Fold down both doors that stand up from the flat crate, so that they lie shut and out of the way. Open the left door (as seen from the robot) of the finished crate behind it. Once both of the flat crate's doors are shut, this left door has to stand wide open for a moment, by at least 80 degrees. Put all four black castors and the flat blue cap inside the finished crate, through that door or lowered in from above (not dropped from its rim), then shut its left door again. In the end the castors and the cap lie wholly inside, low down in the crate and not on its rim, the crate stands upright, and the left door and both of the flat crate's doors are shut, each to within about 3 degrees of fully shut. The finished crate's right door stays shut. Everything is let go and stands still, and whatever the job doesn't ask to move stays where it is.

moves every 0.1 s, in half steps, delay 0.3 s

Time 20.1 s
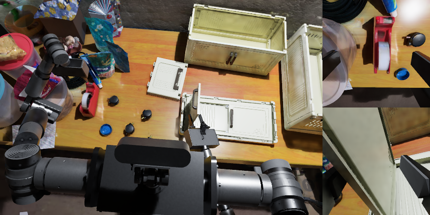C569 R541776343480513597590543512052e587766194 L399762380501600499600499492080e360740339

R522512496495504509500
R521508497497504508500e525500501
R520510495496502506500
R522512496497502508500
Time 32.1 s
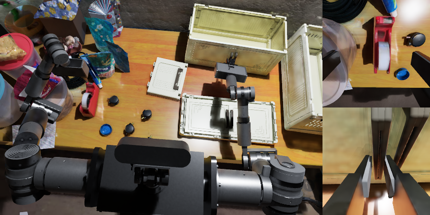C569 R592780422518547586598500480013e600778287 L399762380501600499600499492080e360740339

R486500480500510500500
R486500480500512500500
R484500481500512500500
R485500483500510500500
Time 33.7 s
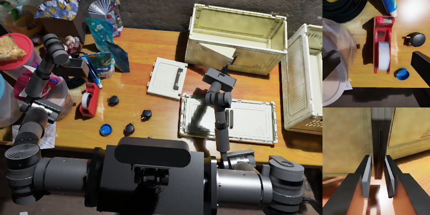C569 R586780409542547577588500452013e577779283 L399762380501600499600499492080e360740339

R496500496500504500500e505500506
R496500496e506498508
R496498497500502500500
R496500496500504500500
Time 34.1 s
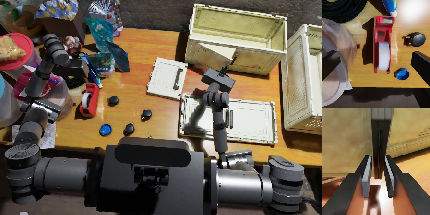C569 R585780408545547576586500449013e575779282 L399762380501600499600499492080e360740339

R495500494
R496500496500504500500
R496500496e504498509
R493500495500502500500e509500509
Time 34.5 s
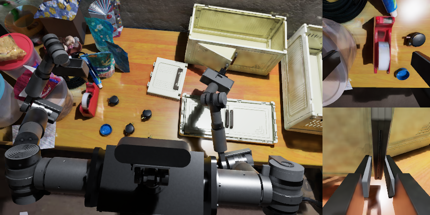C569 R584780407546547575585500447013e575779283 L399762380501600499600499492080e360740339

hold
hold
hold
hold
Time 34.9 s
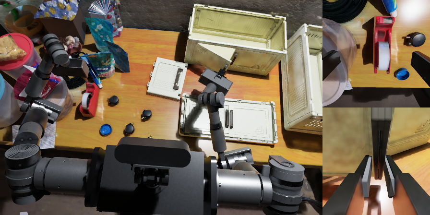C569 R583780405548547574584500445013e575779284 L399762380501600499600499492080e360740339

R500500500500500500540
R500500500500500500540
R500500500500500500540
R500500500500500500528
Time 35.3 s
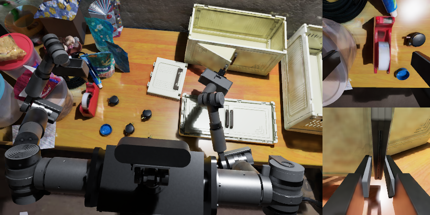C569 R583780405548547574584500445022e575779284 L399762380501600499600499492080e360740339

R500500500500500500512
hold
hold
hold
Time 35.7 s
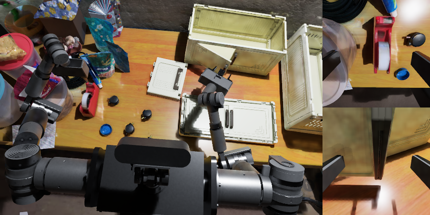C569 R583780405548547574584500445079e575779284 L399762380501600499600499492080e360740339

hold
R501500506500484500500
R501502511500468500500
R510502506500468500500
R512504507499468498500
R512502510501466497500
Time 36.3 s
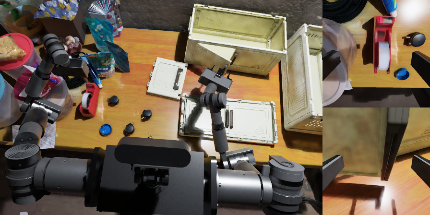C569 R581779407540547578589501454080e579779283 L399762380501600499600499492080e360740339

R513502509502466499500
R515502508500466500500
R515502508499468498500
R516502510501468497500
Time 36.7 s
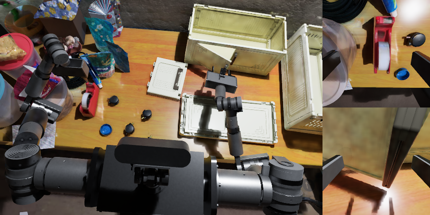C569 R580780409518547586598501480080e597781279 L399762380501600499600499492080e360740339

R514502511501466497500
R516502510498466496500
R516502510499466498500
R506498499499484498500
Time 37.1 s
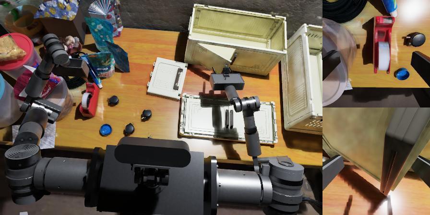C569 R580780410496547588600502504080e614779278 L399762380501600499600499492080e360740339

R498502487
R478496482500502500500
R480498481498504501500
R479498484
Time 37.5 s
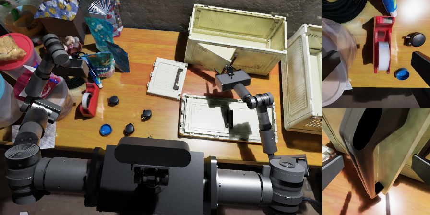C569 R581780411478548585597500525080e630772279 L399762380501600499600499492080e360740339

R479498486499502498500
R480500481
R475498481498502501500
R478498482
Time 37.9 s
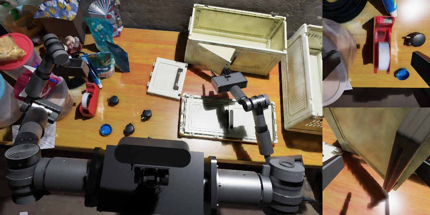C569 R577780408480549585597500523080e627774278 L399762380501600499600499492080e360740339

R479496486498502501500
R479498486
R476496483498502501500
R476500483497504499500
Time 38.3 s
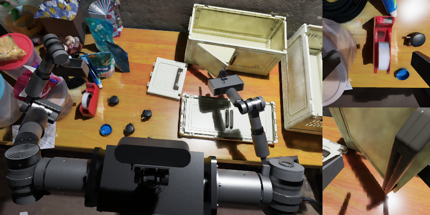C569 R573780404482550585598500521080e623776277 L399762380501600499600499492080e360740339

R474498484
R471496483498502501500
R474498484
R474496484498502501500
